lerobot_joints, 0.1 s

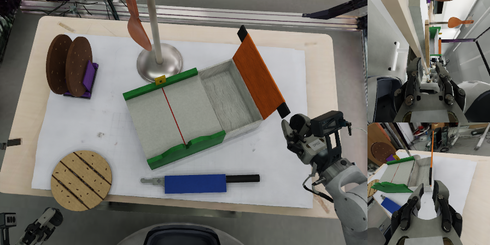R joints -105 -49 93 -122 -35 -7 35, 454 -200 162, 79 53 -31, 47 -85 -24, 21. L joints 131 -71 -112 -69 -46 -47 -72, 199 393 9, 88 -47 0, 0 0 100, 31. Camera 192 37 906, 31 2 -95, 8 -100 0
{"right_j1.pos": -105.0, "right_j2.pos": -48.7, "right_j3.pos": 92.8, "right_j4.pos": -121.5, "right_j5.pos": -34.8, "right_j6.pos": -7.0, "right_j7.pos": 34.5, "right_grip.pos": 17, "left_j1.pos": 131.0, "left_j2.pos": -71.4, "left_j3.pos": -111.8, "left_j4.pos": -69.4, "left_j5.pos": -45.7, "left_j6.pos": -46.7, "left_j7.pos": -71.7, "left_grip.pos": 25}

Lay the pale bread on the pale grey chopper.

{"right_j1.pos": -106.8, "right_j2.pos": -48.5, "right_j3.pos": 94.4, "right_j4.pos": -122.3, "right_j5.pos": -34.5, "right_j6.pos": -7.3, "right_j7.pos": 34.1, "right_grip.pos": 18, "left_j1.pos": 131.0, "left_j2.pos": -71.4, "left_j3.pos": -111.8, "left_j4.pos": -69.4, "left_j5.pos": -45.7, "left_j6.pos": -46.7, "left_j7.pos": -71.7, "left_grip.pos": 24}
